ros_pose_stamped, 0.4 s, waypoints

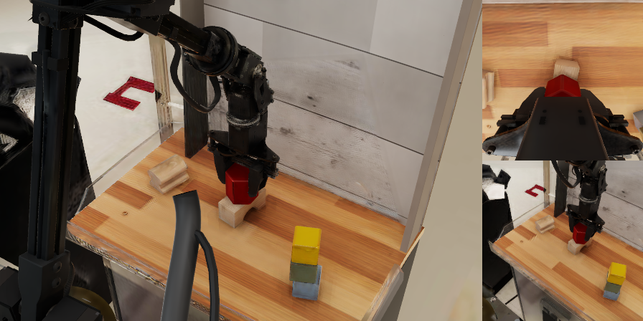R 324 14 60, 0 0 -100, -2 -100 0, 38. Camera -167 -293 585, 64 40 -65, 53 -85 0
pose: {position: {x: 0.3238, y: 0.0137, z: 0.0598}, orientation: {x: -1.000, y: 0.008, z: 0.002, w: 0.000}}
gripper: {position: 0.0379}

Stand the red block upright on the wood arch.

pose: {position: {x: 0.3241, y: 0.0130, z: 0.0703}, orientation: {x: -1.000, y: 0.008, z: 0.001, w: 0.000}}
gripper: {position: 0.0560}
